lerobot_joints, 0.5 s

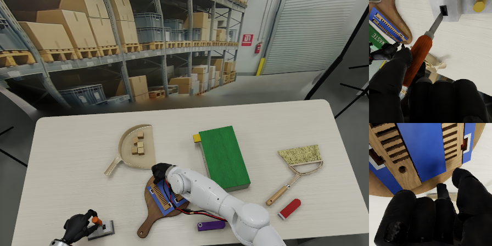R joints -37 -96 9 -40 0 16 10, 507 175 48, -19 79 -58, -91 8 41, 23, tips 14 -121 202, 16 -154 195, -3 -123 128, 10 -123 116, 29 -121 107. L joints 149 -39 -122 -102 12 -30 -1, 313 398 164, 22 -81 -55, 95 31 -7, 19, tips 2 130 218, -2 156 201, -14 122 126, 0 125 114, 14 123 106. Camera 61 51 1369, 49 -2 -87, -7 -100 -1
{"right_j1.pos": -37.1, "right_j2.pos": -96.2, "right_j3.pos": 9.1, "right_j4.pos": -39.7, "right_j5.pos": 0.1, "right_j6.pos": 15.8, "right_j7.pos": 9.6, "right_grip.pos": 24, "right_thumb_x.pos": 14.3, "right_thumb_y.pos": -121.0, "right_thumb_z.pos": 201.7, "right_index_x.pos": 15.7, "right_index_y.pos": -153.9, "right_index_z.pos": 195.4, "right_middle_x.pos": -3.3, "right_middle_y.pos": -123.0, "right_middle_z.pos": 127.8, "right_ring_x.pos": 9.8, "right_ring_y.pos": -123.1, "right_ring_z.pos": 116.3, "right_little_x.pos": 29.3, "right_little_y.pos": -120.9, "right_little_z.pos": 107.2, "left_j1.pos": 148.7, "left_j2.pos": -38.8, "left_j3.pos": -122.3, "left_j4.pos": -101.9, "left_j5.pos": 12.0, "left_j6.pos": -30.3, "left_j7.pos": -1.1, "left_grip.pos": 21, "left_thumb_x.pos": 2.3, "left_thumb_y.pos": 129.9, "left_thumb_z.pos": 218.3, "left_index_x.pos": -1.8, "left_index_y.pos": 155.6, "left_index_z.pos": 201.2, "left_middle_x.pos": -13.9, "left_middle_y.pos": 122.4, "left_middle_z.pos": 125.7, "left_ring_x.pos": -0.3, "left_ring_y.pos": 125.0, "left_ring_z.pos": 114.2, "left_little_x.pos": 14.2, "left_little_y.pos": 123.2, "left_little_z.pos": 105.6}

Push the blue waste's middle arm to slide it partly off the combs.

{"right_j1.pos": -38.9, "right_j2.pos": -93.9, "right_j3.pos": 8.6, "right_j4.pos": -42.7, "right_j5.pos": -0.1, "right_j6.pos": 16.4, "right_j7.pos": 8.6, "right_grip.pos": 24, "right_thumb_x.pos": 14.4, "right_thumb_y.pos": -120.9, "right_thumb_z.pos": 201.7, "right_index_x.pos": 15.7, "right_index_y.pos": -153.9, "right_index_z.pos": 195.5, "right_middle_x.pos": -3.3, "right_middle_y.pos": -123.0, "right_middle_z.pos": 127.8, "right_ring_x.pos": 9.8, "right_ring_y.pos": -123.1, "right_ring_z.pos": 116.3, "right_little_x.pos": 29.3, "right_little_y.pos": -120.9, "right_little_z.pos": 107.2, "left_j1.pos": 147.3, "left_j2.pos": -38.7, "left_j3.pos": -119.9, "left_j4.pos": -100.6, "left_j5.pos": 13.7, "left_j6.pos": -30.3, "left_j7.pos": 0.2, "left_grip.pos": 0, "left_thumb_x.pos": 1.9, "left_thumb_y.pos": 129.7, "left_thumb_z.pos": 218.4, "left_index_x.pos": -2.0, "left_index_y.pos": 156.0, "left_index_z.pos": 201.4, "left_middle_x.pos": -13.9, "left_middle_y.pos": 122.4, "left_middle_z.pos": 125.7, "left_ring_x.pos": -0.3, "left_ring_y.pos": 125.0, "left_ring_z.pos": 114.2, "left_little_x.pos": 14.2, "left_little_y.pos": 123.2, "left_little_z.pos": 105.6}
